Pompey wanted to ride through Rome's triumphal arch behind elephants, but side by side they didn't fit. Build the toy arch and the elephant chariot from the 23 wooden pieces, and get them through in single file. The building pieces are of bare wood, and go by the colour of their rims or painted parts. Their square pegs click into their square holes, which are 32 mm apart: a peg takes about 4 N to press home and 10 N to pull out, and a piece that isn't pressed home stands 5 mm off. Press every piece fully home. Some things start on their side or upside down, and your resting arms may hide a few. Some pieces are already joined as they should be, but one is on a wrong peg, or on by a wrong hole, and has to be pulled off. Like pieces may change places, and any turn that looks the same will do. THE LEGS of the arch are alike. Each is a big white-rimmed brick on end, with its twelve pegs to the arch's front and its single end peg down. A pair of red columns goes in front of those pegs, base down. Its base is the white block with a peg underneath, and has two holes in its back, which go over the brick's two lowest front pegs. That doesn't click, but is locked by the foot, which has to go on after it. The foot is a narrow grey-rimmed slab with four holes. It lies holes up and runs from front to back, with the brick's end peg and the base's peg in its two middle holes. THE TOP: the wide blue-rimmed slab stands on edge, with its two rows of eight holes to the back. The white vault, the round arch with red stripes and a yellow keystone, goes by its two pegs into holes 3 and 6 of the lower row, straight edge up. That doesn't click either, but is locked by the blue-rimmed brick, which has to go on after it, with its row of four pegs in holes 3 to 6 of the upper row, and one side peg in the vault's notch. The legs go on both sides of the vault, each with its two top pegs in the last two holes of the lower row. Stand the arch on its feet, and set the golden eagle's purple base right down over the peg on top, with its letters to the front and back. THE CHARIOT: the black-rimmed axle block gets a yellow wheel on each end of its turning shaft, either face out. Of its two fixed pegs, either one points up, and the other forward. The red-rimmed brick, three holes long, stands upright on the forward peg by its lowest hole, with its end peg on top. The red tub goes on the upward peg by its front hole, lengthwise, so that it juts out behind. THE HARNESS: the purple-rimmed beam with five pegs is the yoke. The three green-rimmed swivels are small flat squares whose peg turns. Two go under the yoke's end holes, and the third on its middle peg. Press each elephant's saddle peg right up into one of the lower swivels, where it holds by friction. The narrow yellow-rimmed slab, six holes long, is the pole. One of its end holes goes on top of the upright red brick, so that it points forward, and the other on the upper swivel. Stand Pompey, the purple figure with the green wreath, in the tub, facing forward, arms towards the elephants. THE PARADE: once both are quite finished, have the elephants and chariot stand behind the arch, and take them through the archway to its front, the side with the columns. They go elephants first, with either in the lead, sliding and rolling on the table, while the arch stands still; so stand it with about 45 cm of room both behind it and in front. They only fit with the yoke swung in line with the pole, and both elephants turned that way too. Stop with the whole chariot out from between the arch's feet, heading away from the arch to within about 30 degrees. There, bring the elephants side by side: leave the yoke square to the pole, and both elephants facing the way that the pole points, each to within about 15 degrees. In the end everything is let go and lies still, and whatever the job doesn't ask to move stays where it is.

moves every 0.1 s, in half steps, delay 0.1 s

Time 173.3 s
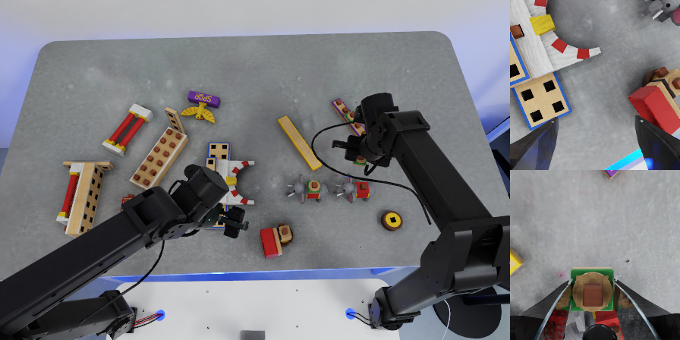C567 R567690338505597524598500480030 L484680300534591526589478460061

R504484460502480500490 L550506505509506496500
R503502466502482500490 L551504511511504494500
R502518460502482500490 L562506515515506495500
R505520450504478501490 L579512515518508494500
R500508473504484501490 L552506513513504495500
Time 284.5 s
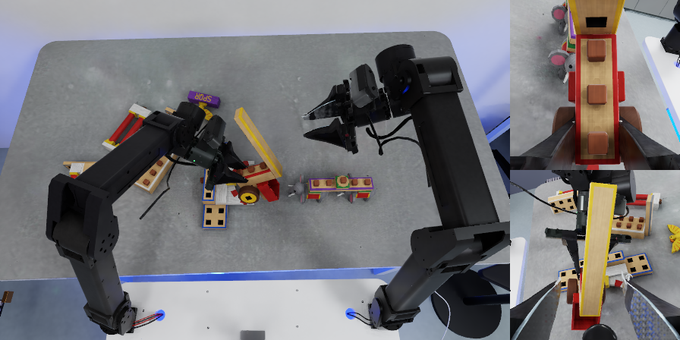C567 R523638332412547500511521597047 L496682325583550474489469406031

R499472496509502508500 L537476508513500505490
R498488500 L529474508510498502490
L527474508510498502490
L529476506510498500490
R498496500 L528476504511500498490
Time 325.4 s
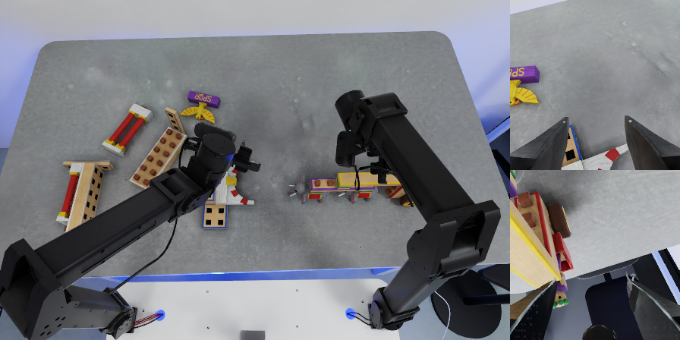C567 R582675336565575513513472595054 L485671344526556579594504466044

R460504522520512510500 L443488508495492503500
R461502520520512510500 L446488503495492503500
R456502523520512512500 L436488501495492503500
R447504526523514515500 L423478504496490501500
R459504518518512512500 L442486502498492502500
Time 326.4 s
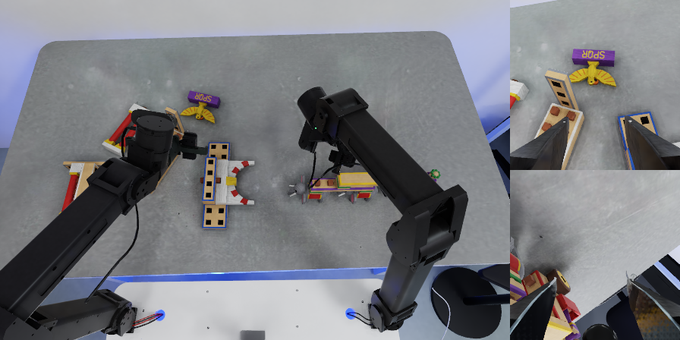C567 R562677344556579526532451581054 L454665346508562578599505485044

R452504516519514516500 L438488483496490501500
R441504518521514519500 L425486478494488501500
R454504515516512514500 L445490482494492501500
R454504513517512516500 L450492477494492501500
R448504513519514516500 L443490471494490501500
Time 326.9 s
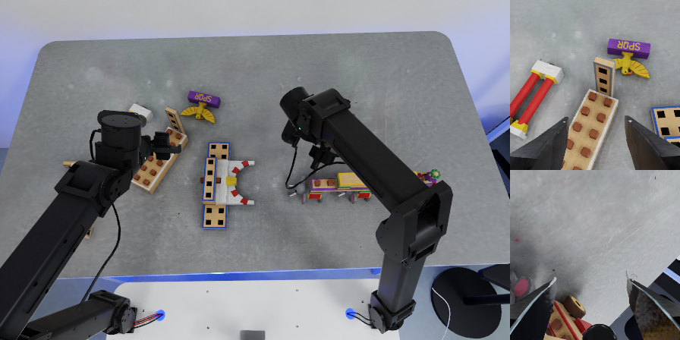C567 R552679347551580531543445572054 L439663343501566575600505494044

R438504513520516521500 L429484467496488499500
R450504512515512515500 L449488473496492499500
R453506508515514517500 L454492468496492499500
R447506509517516518500 L447492460494490499500
R437506509518516522500 L436490454494486499500
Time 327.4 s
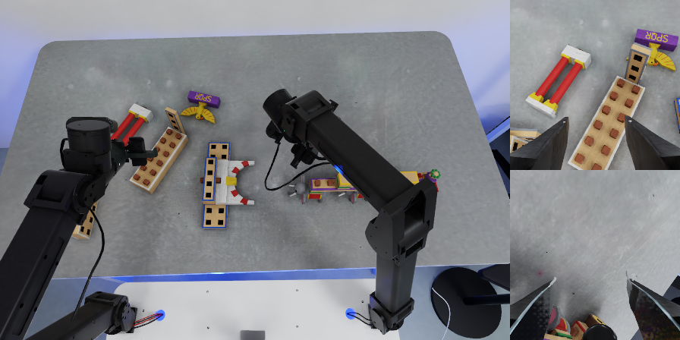C567 R541680349546582535554443562054 L426660337495568573600504504044

R449504508515512517500 L455494464494490501500
R452504506515512517500 L462496459494490499500
R445504507514514519500 L455494452494488499500
R434506504516516522500 L445490441495486497500
R448506503512514519500 L463496455494490499500
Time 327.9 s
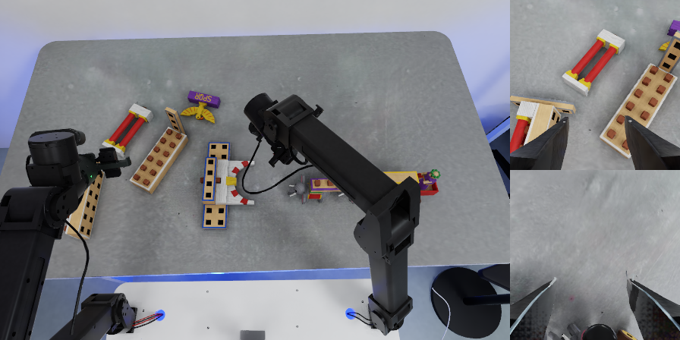C567 R529682349539583540566445551054 L413658327486571569599503516044

R451506502512514519500 L470498451495490497500
R444504502514516521500 L465496441495488497500
R433506500515516524500 L460496430495484497500
R447506499510512519500 L474498447495490497500
R449506497510514519500 L481502445495490497500
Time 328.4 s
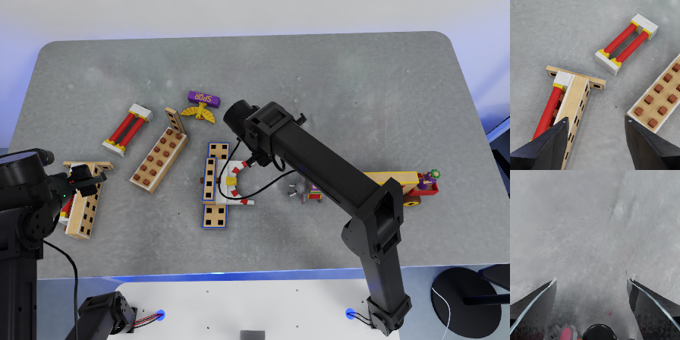C567 R516683348532584544577450541054 L404657315479574564596502528044

R446506497511516523500 L481502435495486495500
R434506494511516525500 L477498424495482495500
R446504497510512521500 L486502442497488495500
R444506494510516521500 L496502471
R433508488509518524500 L504502493
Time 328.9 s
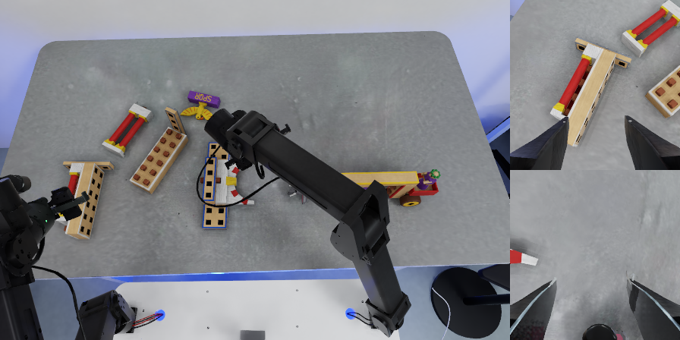C567 R504685346524585546586459530054 L398657301474576559592500540044

R430510485509518526500 L505500497
R425510480508518528500 L505500497
R424510482508520530500 L505500497
R430510483508520528500 L505500497
R429510479506520528500 L502500498
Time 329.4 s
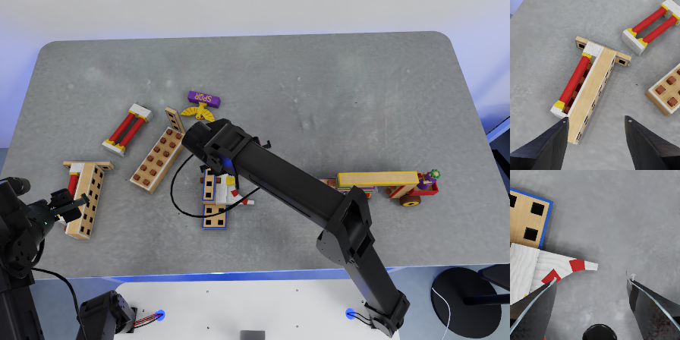C567 R489688341515586548595474518054 L398657301474576559592500540044

R431510477506518528500
R438510476505516526500
R454506486504514519500
R463512492503512515500
R468514495501510515500
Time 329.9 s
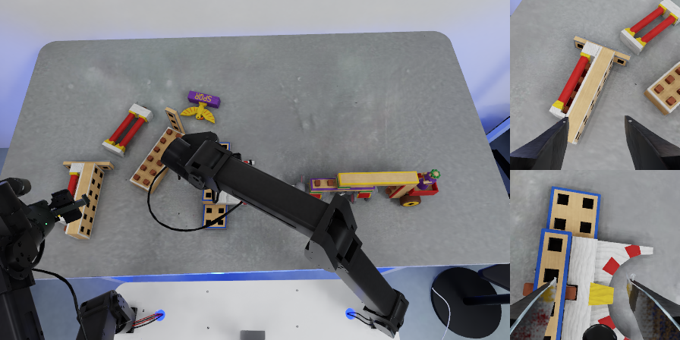C567 R476690335506587549599489507054 L399657301475576560592500539044

R472514498501508513500
R473510500502508511500
R476508499502506509500
R480508500502506509500
R482508500502506509500
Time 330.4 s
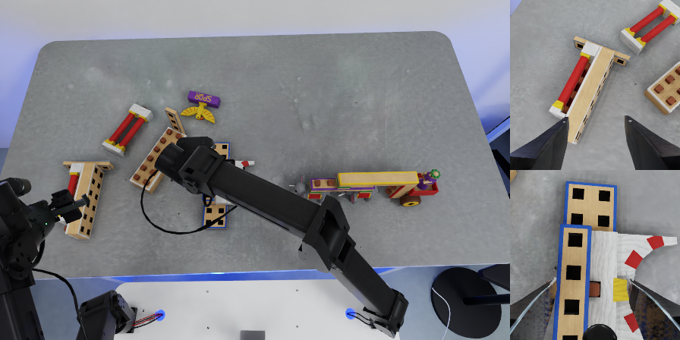C567 R472693333503587549600495502054 L399657301475576560592500539044

R482508500502506509500
R482510498502504509500
R485508501501502506500
R491504502
R495500505
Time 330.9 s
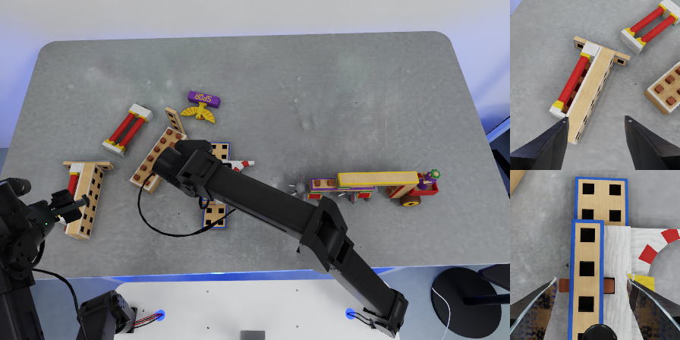C567 R469695332501587549600499500054 L399657301475576560592500539044

R495500505
R495500505
R495500505
R497500503
hold
hold
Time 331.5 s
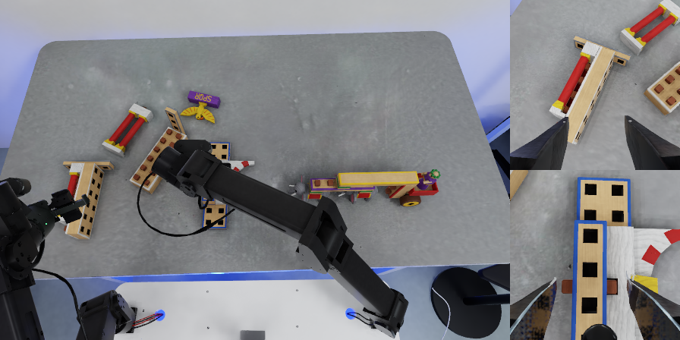C567 R468695333500587549600500500054 L399657301475576560592500539044

hold
R499506504
R500514508
R499524514
R500530518
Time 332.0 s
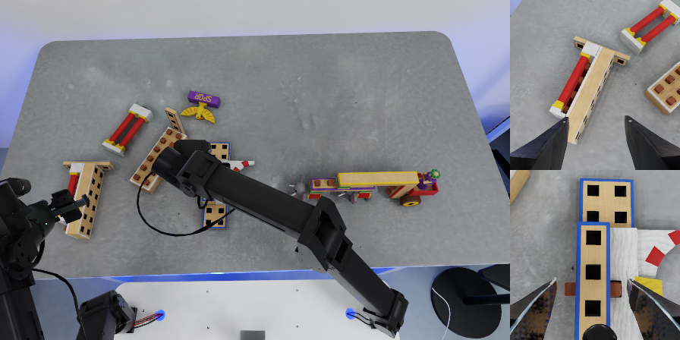C567 R468696334499587550600501499054 L399657301475576560592500539044

R501530516
R502522511
R501516506
R501516506
R501520506
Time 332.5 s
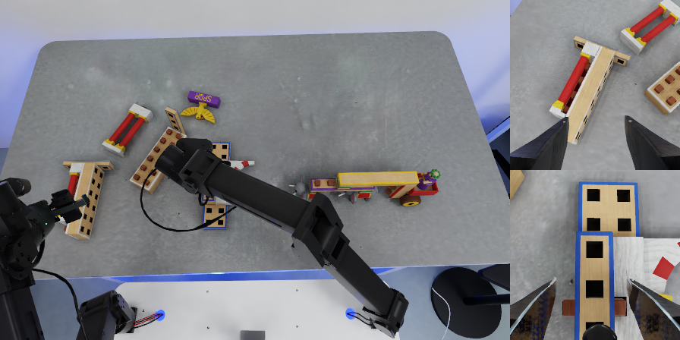C567 R468701337499586550600502498054 L399657301475576560592500539044

R503520507
R503520505
R501518504
R502512502
R502508500
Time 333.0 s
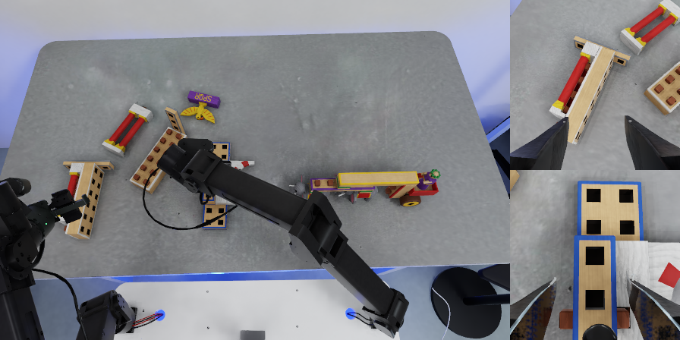C567 R468704339500587550600501498054 L399657301475576560592500539044

R502504498
R500504498
R502504498
hold
hold
hold
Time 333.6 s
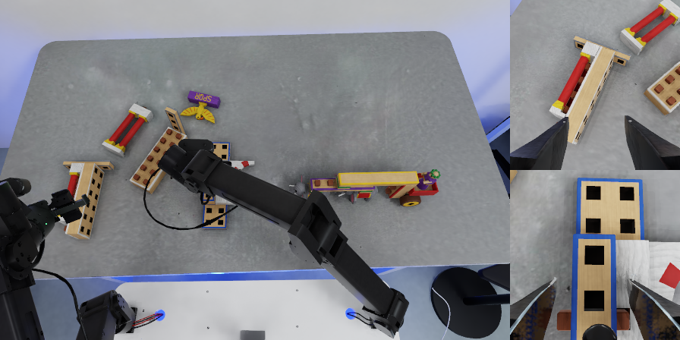C567 R468705339500587550600501499054 L399657301475576560592500539044

hold
R500500500500500498460
R500500500500500498460
R500500500502500498460
R500498500502500500470
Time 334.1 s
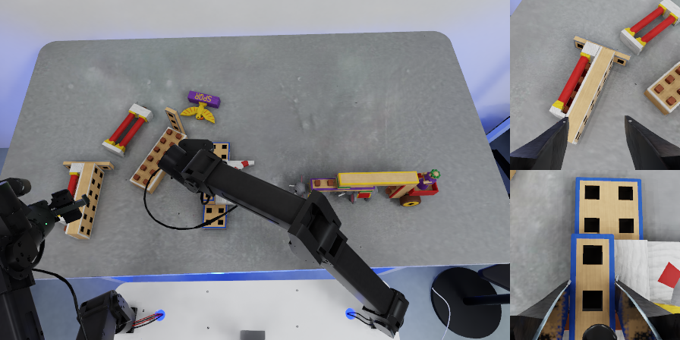C567 R468705339500587549600500499031 L399657301475576560592500539044

R500498502502500500470
R500500502502500498470
R502468502
R505438503
R526434520495492497490
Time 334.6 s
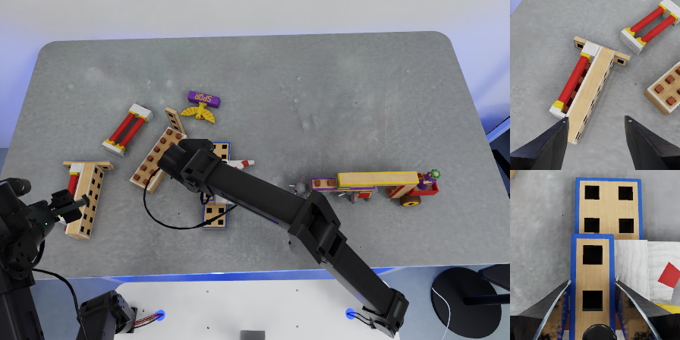C567 R468703338501587549600499499031 L399657301475576560592500539044

R545446538491486494490
R563460548488482491490
R544470534493488494490
R536470524492484498490
R538466524492478500490
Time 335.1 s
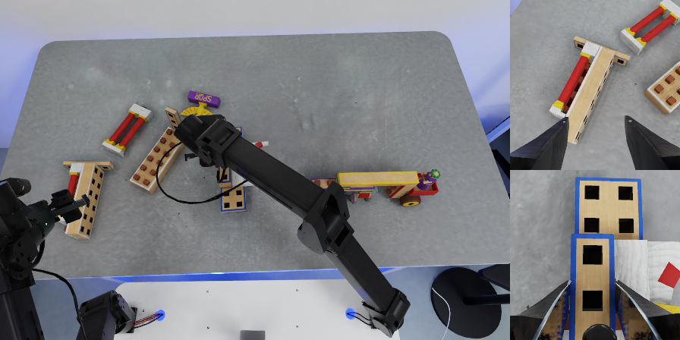C567 R479696347502591542600494508031 L399657301475576560592500539044

R554464536490474500490
R544470534496484499490
R544474526494482499490
R541472521491476502490
R553466528491472504490
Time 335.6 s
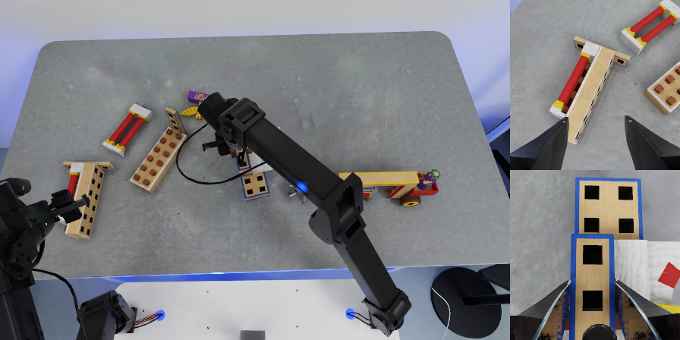C567 R489693353498594534597494523031 L399657301475576560592500539044

R543468528498484502490
R544472524499482504490
R543476519497474505490
R558476527494470507490
R546478524499482504490
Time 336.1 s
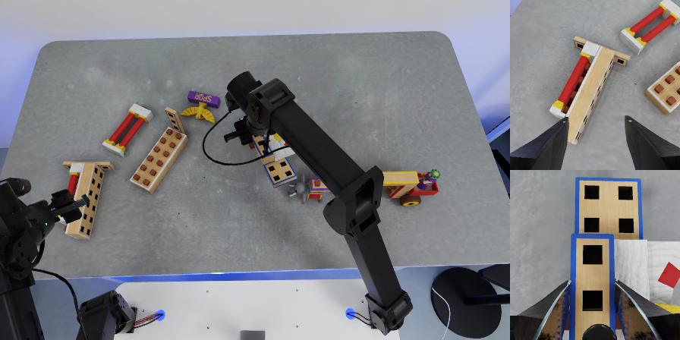C567 R501689359492596527592497539031 L399657301475576560592500539044

R544482515499480506490
R542482513500474510490
R553480520499470512490
R569484529504472511490
R567490520506468511490
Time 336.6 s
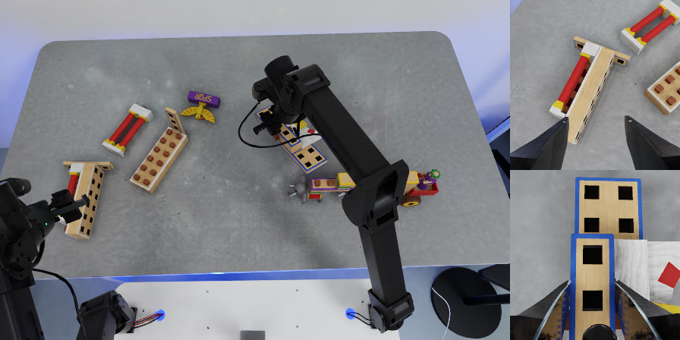C567 R516688364485596522585501553031 L399657301475576560592500539044

R556492514505468513490
R554492514509468514490
R557496512511468515490
R553496509513470515490
R554498507515470515490
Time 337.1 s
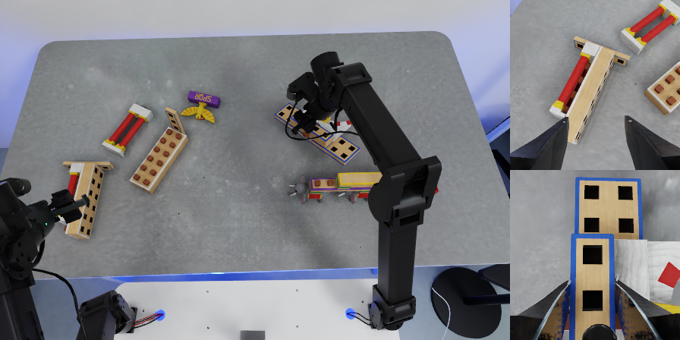C567 R534691367475595520572504569031 L399657301475576560592500539044

R549498502517470516490
R543496501517472516490
R522488505516480514490
R509492504514484513490
R504496501512486513490
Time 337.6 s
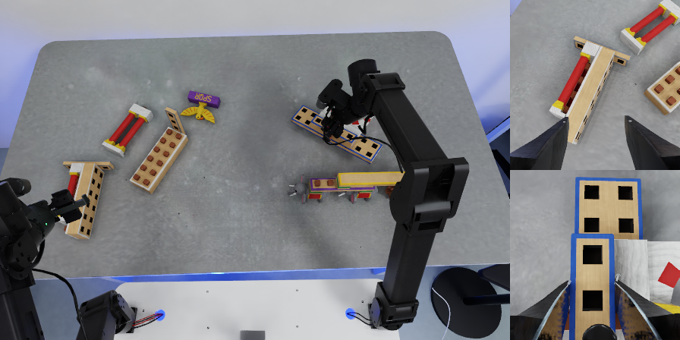C567 R547695367467592522560503580031 L399657301475576560592500539044

R502500498512488513490
R506496501510490510490
R501490504510490510490
R497488503510492510490
R496490501510492512490
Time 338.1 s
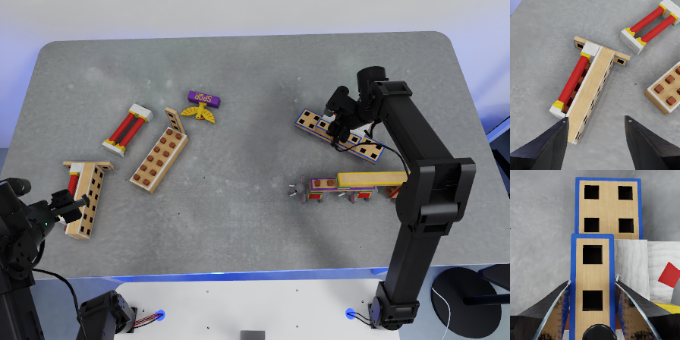C567 R551698366463590523554501584031 L399657301475576560592500539044

R498490502508492512490
R497488503510492510490
R493486503508494510490
R487484503506496509490
R485480505506496509490
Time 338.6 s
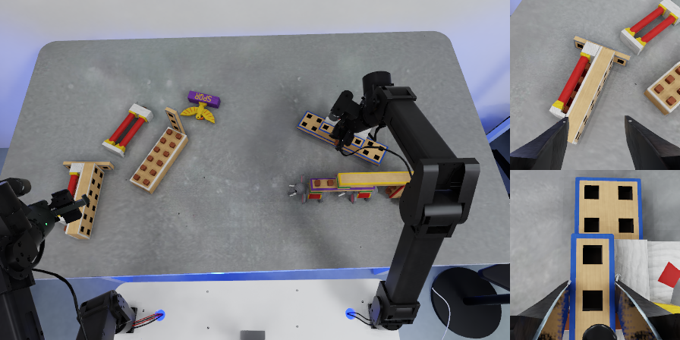C567 R553700365462589524552500585031 L399657301475576560592500539044

R485480505506496509490
R485480503504498509490
R485480503504498509490
R489484504505498507490
R493490503
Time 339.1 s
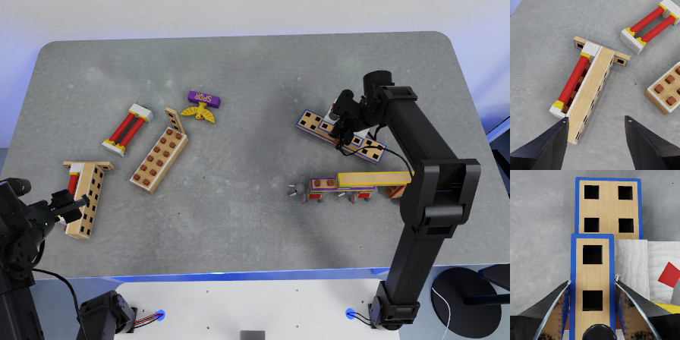C567 R552699366459588525551500586031 L399657301475576560592500539044

R496494501
hold
hold
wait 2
R500512500
R500520500498500502490
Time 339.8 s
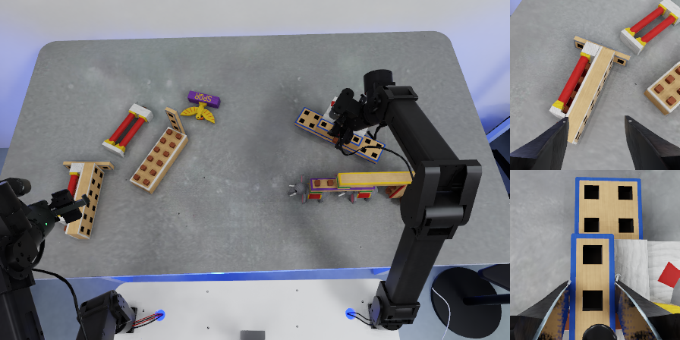C567 R551698366458587526551499586031 L399657301475576560592500539044

R502524500
R502518500
R504518501
R502518502
R502522502
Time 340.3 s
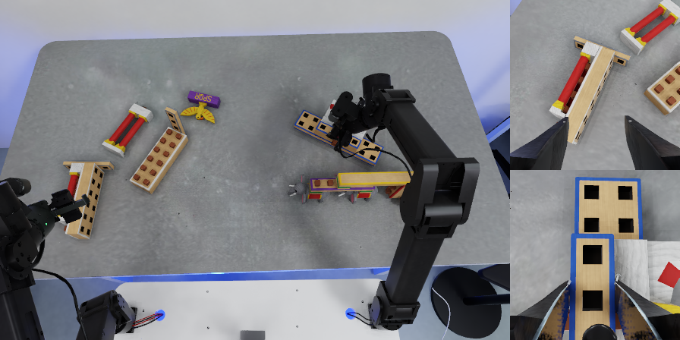C567 R551701366457587525551500586031 L399657301475576560592500539044

R502516500
R502514500
R502514502
R502514500
R502510500
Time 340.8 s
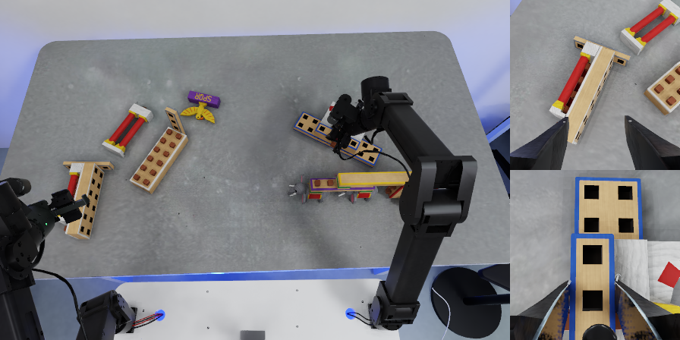C567 R551704366457587525551500586031 L399657301475576560592500539044

R502506500
R502504500
R502504500
R502506500
R502504500
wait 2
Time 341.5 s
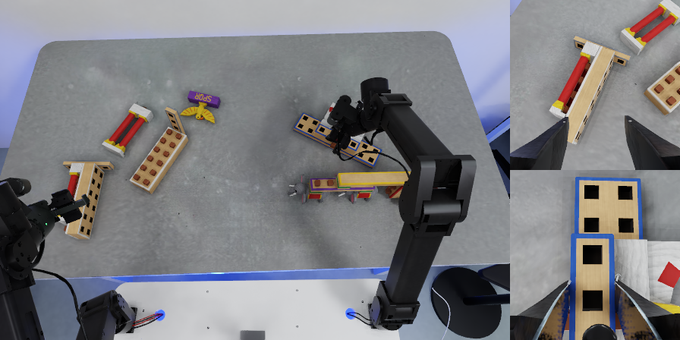C567 R551705366457587525551501586031 L399657301475576560592500539044

hold
R500500500500500500514 L511508498502506502540
R500500500500500500511 L519518496503512503540
R500500500500500500509 L534534493507524506527
R502502498 L547544492510534508508
R502502498 L538532496509526506500
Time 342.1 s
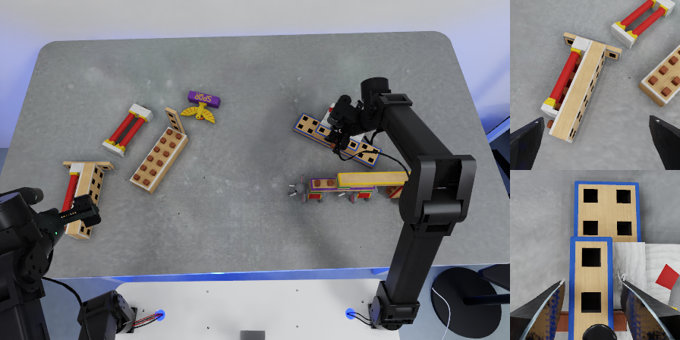C567 R551704366456586525551500586041 L403662299479574564595501530084

R505498497 L535532499511526506500
R507494495 L541544499514532509500
R507494495 L535538497511528506500
R514470493 L534536505513528507500
R521448488 L539544510517532508500
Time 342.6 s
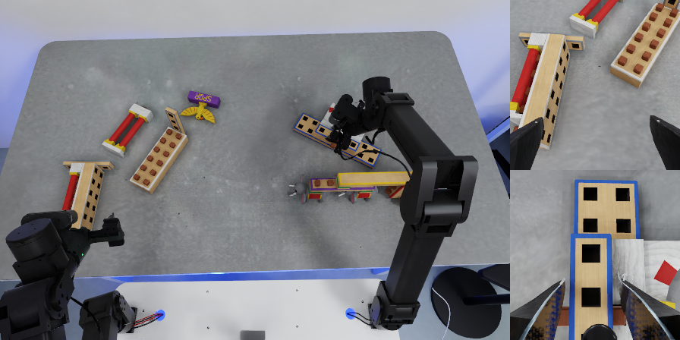C567 R552703365457587525551501586041 L412672297491569572600504509084

R519454490 L533536507511526506500
R515452487 L530528515513524505500
R514444483 L532532523517528506500
R514442484 L532534521515526505500
R506466489 L533526538520528502500
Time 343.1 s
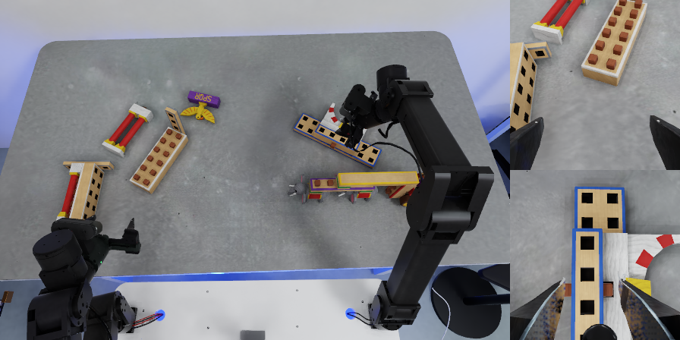C567 R556690364457587526551500586041 L419683300504562578599508489084

R500496492 L534526552524532501500
R497506493 L526514540518524500500
R499504496 L521500547519520498500
R498504498 L516500561522520494500
R497504497 L512506566521522490500
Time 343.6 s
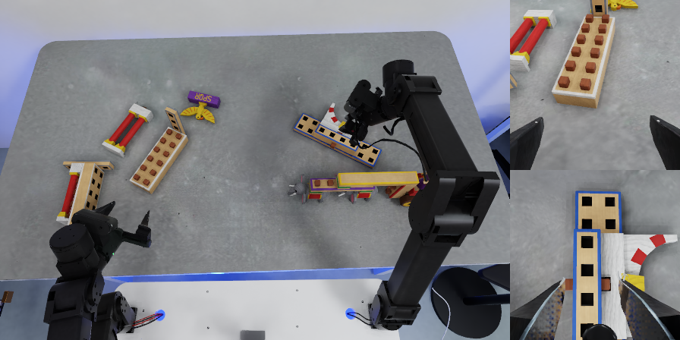C567 R557687363457587526551500586041 L425690309520553583596508472084

R498504498 L506498567522520490500
R498504498 L498496567522516490500
L493502564521514490500
L488508557521512490500
L487516550521512490500
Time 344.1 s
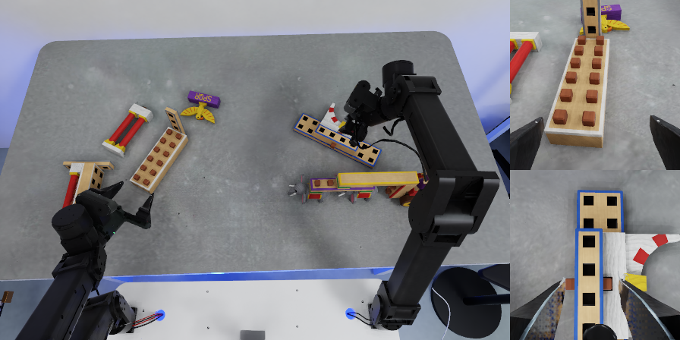C567 R557687363457587525551500586041 L425695323534542584592503462084

L488520538521512490500
L492520527516510491500
L496512518513510495500
L501510516511506496500
L504508517509506498500
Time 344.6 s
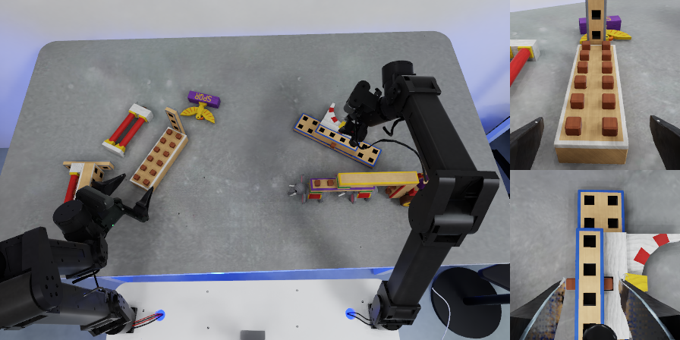C567 R557687363457587525551500586041 L422701330542531585590500456084

L505508515507504497500
L505508513
L508508512
L506508511502504498500
L504510511
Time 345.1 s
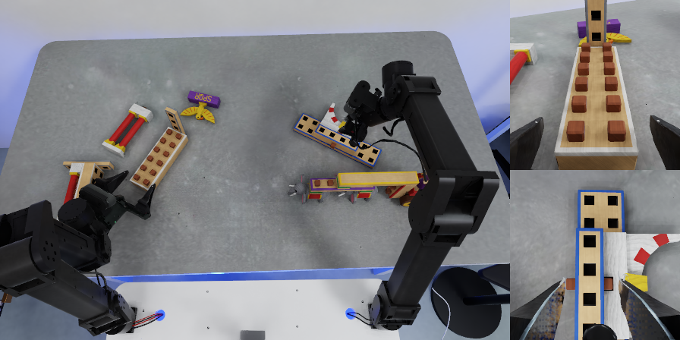C567 R557687363457587525551500586041 L423704333544527585589501454084

L504508509
L503504505
hold
hold
hold
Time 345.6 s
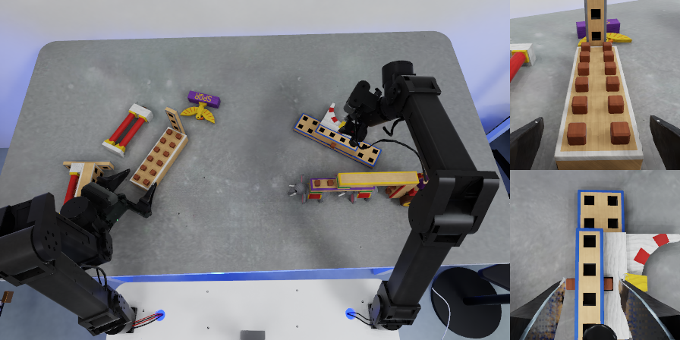C567 R557687363457587525551500586041 L423705335545527585588501453084

hold
hold
L505504507500500498500
L509504514
L513506523
L513506527
